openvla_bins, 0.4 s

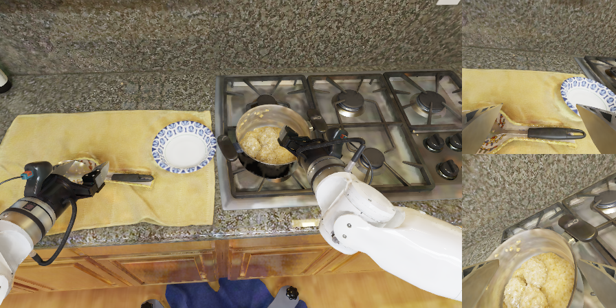R 174 -45 718, -7 -50 86, 89 35 28, 85. L -331 20 692, 15 -52 84, 99 1 -17, 85. Camera 770, 2 -54 -84

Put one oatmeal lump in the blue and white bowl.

110 123 139 86 137 93 253 128 128 128 128 128 128 255
